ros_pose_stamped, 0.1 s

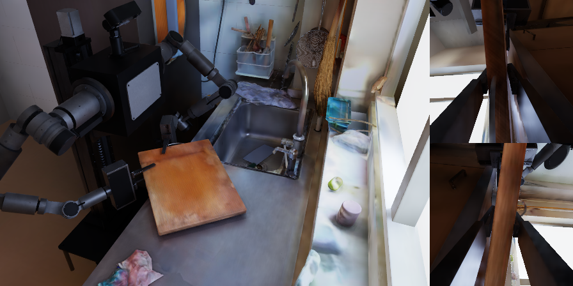R 151 -113 43, 49 87 2, -8 2 100, 19. L 155 -26 48, 32 -95 1, 8 1 -100, 22. Camera 701 -946 822, -28 78 -56, 94 34 0
right_pose: {position: {x: 0.1507, y: -0.1132, z: 0.0427}, orientation: {x: 0.148, y: 0.683, z: 0.684, w: 0.209}}
right_gripper: {position: 0.0195}
left_pose: {position: {x: 0.1552, y: -0.0260, z: 0.0479}, orientation: {x: -0.086, y: 0.697, z: -0.697, w: 0.142}}
left_gripper: {position: 0.0222}

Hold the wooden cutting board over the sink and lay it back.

right_pose: {position: {x: 0.1542, y: -0.1205, z: 0.0392}, orientation: {x: 0.158, y: 0.683, z: 0.683, w: 0.205}}
right_gripper: {position: 0.0000}
left_pose: {position: {x: 0.1554, y: -0.0323, z: 0.0420}, orientation: {x: -0.095, y: 0.698, z: -0.698, w: 0.133}}
left_gripper: {position: 0.0000}
